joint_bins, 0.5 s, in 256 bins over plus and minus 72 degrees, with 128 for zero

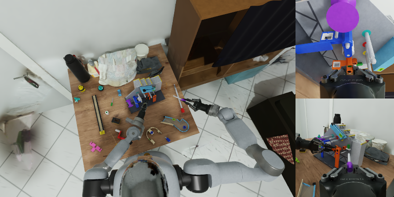R joints -52 6 -15 93 62 23 -42, 461 -295 175, 53 80 -28, 84 -52 12, 14. L joints 70 -72 9 -103 -95 -17 -9, 521 -47 111, 90 -41 -13, 6 -16 98, 16. Camera 78 -21 1264, 36 -2 -93, -8 -100 -1

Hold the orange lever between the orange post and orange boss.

128 128 128 128 128 128 128 0 125 128 132 130 127 125 128 0
